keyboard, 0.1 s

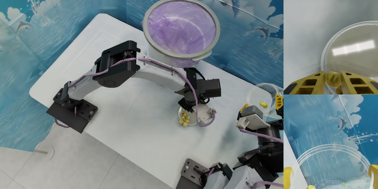R 397 532 202, 13 4 99, 43 -90 -2, 93. L 242 737 261, 35 94 -1, -75 28 -59, 18. Camera 758, 1 92 40, 100 -1 0

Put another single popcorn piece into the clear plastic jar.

R> x8 L> a1 r11 s1 k1 q1 l1 x4
